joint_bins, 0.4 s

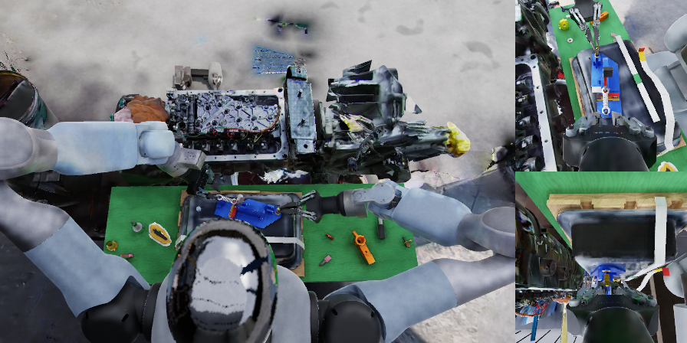R joints -131 -25 55 106 -118 -33 38, 314 -101 622, -3 92 -39, -100 -4 0, 9. L joints 100 57 -51 -118 -68 2 34, 336 87 656, -9 -42 -90, -97 26 -2, 24. Camera -28 -38 1726, 38 1 -92, 6 -100 1

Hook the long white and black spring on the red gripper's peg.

125 129 131 128 127 129 128 0 128 128 128 128 128 128 128 59
